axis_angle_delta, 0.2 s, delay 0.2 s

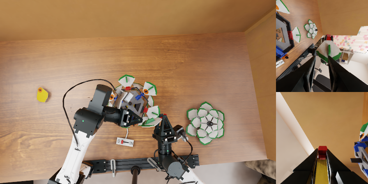R 254 -141 332, 97 1 23, 21 36 -91, 19. L 257 -34 349, -20 -88 -43, -16 -40 90, 30. Camera 271 -28 1115, 12 -2 -99, -4 -100 1

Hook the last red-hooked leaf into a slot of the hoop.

right position: -0.3 0.3 -0.8; rotation: -0.65 0.04 0.76 2.0; gripper: 0.0
left position: 0.0 0.1 1.4; rotation: -0.91 -0.39 -0.14 3.3; gripper: 2.9
